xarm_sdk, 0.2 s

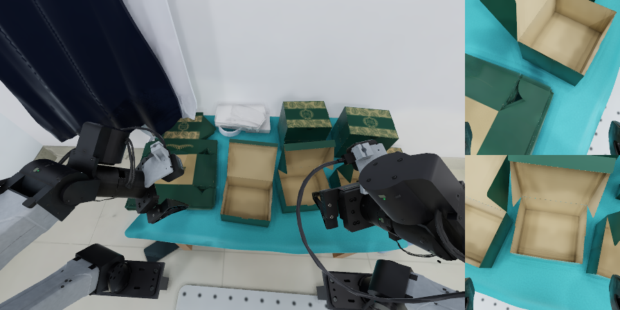R 159 -186 229, 60 20 -77, 31 -95 -1, 97. L 183 159 163, 28 -62 -73, -91 -42 1, 97. Camera -22 6 623, 55 5 -83, 5 -100 -3
right.set_servo_cartesian([159.1, -186.2, 229.1, -179.0, -39.6, 17.2])
right.set_gripper_position(838)
left.set_servo_cartesian([183.0, 159.5, 163.4, 179.2, -42.9, -64.6])
left.set_gripper_position(841)

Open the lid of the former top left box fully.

right.set_servo_cartesian([159.4, -186.8, 224.5, -180.4, -37.8, 18.5])
right.set_gripper_position(849)
left.set_servo_cartesian([191.6, 155.5, 195.6, 185.8, -47.7, -70.3])
left.set_gripper_position(848)
